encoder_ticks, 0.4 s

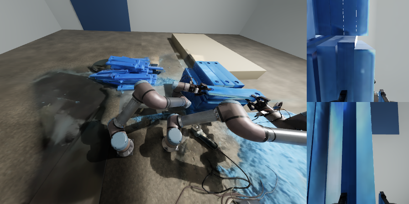R joints -14 -40 35 7 -21 -90, 221 -901 378, 99 12 0, 0 -1 100, 48. L joints 26 -46 75 -209 -135 90, 310 -556 381, -33 -94 0, 0 0 100, 47. Camera -203 5 893, 63 -9 -77, -9 -99 4
1887,1588,2447,2122,1806,1023,48,2339,1523,2903,-331,513,3077,47

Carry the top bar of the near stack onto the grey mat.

1887,1584,2449,2121,1807,1021,7,2339,1524,2903,-331,514,3077,7
